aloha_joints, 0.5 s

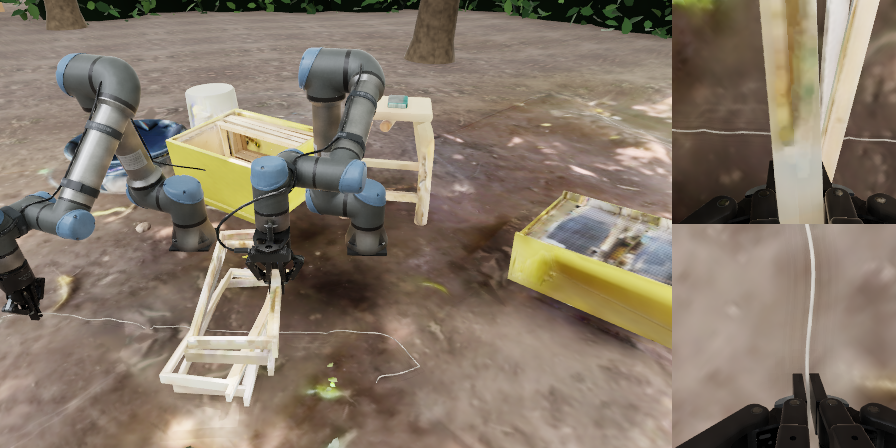R joints -111 -105 -118 -47 90 71, 412 -606 43, -1 0 -100, -100 5 1, 6. L joints -104 -93 -109 -65 91 -17, 458 59 183, 7 -1 -100, 4 -100 2, 23. Camera 1219 207 854, -84 -1 -54, -1 100 0
[-1.808, -1.621, -1.894, -1.130, 1.580, -0.288, 0.27, -1.940, -1.829, -2.065, -0.820, 1.573, 1.240, 0.07]

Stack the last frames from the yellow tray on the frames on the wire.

[-1.917, -1.737, -1.992, -0.915, 1.585, -0.268, 0.00, -1.940, -1.829, -2.065, -0.820, 1.573, 1.240, 0.00]
